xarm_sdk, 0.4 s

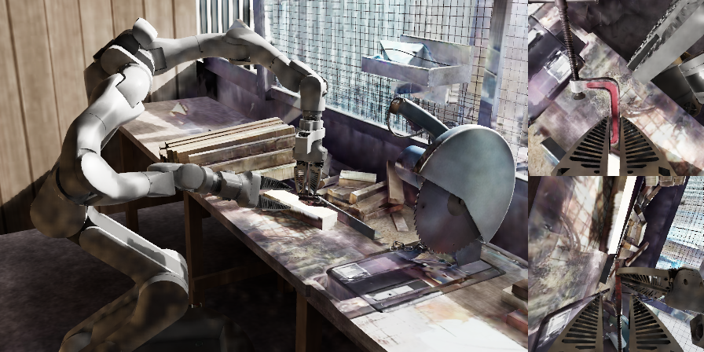R 413 -142 174, 87 33 -36, 20 43 88, 44. L 487 -81 145, -8 -16 -98, -88 48 -1, 15. Camera 116 -1760 842, 13 93 -34, 99 -14 0
right.set_servo_cartesian([413.3, -142.2, 174.0, 112.1, 17.9, 117.8])
right.set_gripper_position(314)
left.set_servo_cartesian([486.6, -81.4, 145.2, -179.5, -10.0, -118.6])
left.set_gripper_position(109)

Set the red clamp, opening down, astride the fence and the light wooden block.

right.set_servo_cartesian([421.0, -137.9, 177.8, 112.9, 19.2, 118.1])
right.set_gripper_position(324)
left.set_servo_cartesian([486.9, -80.4, 144.9, -179.5, -9.9, -118.5])
left.set_gripper_position(0)
